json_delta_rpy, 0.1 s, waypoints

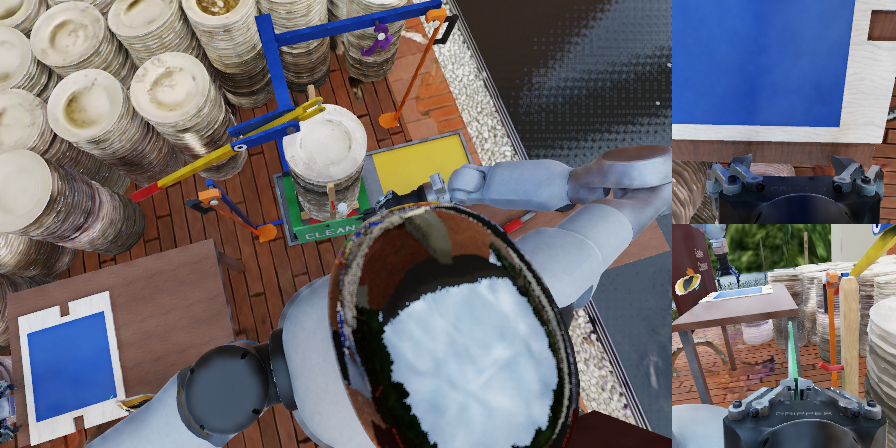R 273 -70 495, 5 95 -30, 99 -8 -11, 5. L 51 874 481, 0 27 -96, -100 -2 0, 88. Camera 50 58 1474, 22 -6 -97, -28 -96 0

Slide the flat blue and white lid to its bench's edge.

{"right": {"position": {"x": 6.5, "y": -14.6, "z": -4.9}, "rotation": {"roll": -0.3, "pitch": -3.8, "yaw": 0.2}, "grip": 0.00}, "left": {"position": {"x": 0.4, "y": -0.6, "z": -0.3}, "rotation": {"roll": 0.1, "pitch": 0.1, "yaw": -0.1}}}
